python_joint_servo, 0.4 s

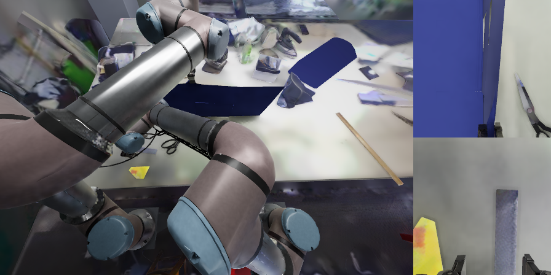R joints 141 -50 75 -116 -90 151, 357 346 74, 0 0 -100, 99 -16 0, 60. L joints 55 -71 72 -91 -91 -124, 588 47 310, 0 0 -100, -100 1 0, 9. Camera 77 13 769, 44 -4 -90, -4 -100 2
right.servo_j([2.462, -0.870, 1.308, -2.016, -1.570, 2.636])
right.gripper.move(0.060)
left.servo_j([0.954, -1.245, 1.265, -1.596, -1.580, -2.167])
left.gripper.move(0.009)

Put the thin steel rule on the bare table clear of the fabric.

right.servo_j([2.439, -0.844, 1.262, -1.996, -1.570, 2.633])
left.gripper.move(0.000)
